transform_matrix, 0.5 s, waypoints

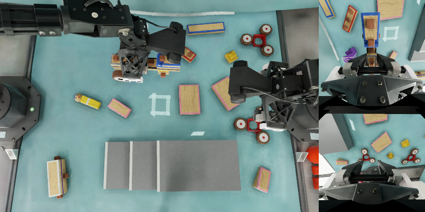R -9 -256 133, -1 -1 -100, 99 -15 0, 53. L 114 54 110, 4 -8 -100, -100 8 -5, 31. Camera -131 8 668, 21 -1 -98, 0 -100 1
right matrix: 0.149 0.989 -0.005 -0.009 0.989 -0.149 -0.010 -0.256 -0.011 -0.004 -1.000 0.133; gripper: 0.053
left matrix: -0.084 -0.996 0.041 0.114 -0.993 0.080 -0.084 0.054 0.080 -0.048 -0.996 0.110; gripper: 0.031

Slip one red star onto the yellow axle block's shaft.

right matrix: 0.030 1.000 -0.004 -0.046 1.000 -0.030 -0.008 -0.292 -0.008 -0.004 -1.000 0.060; gripper: 0.054
left matrix: -0.512 -0.842 0.171 0.139 -0.772 0.364 -0.521 0.002 0.376 -0.399 -0.836 0.177; gripper: 0.000
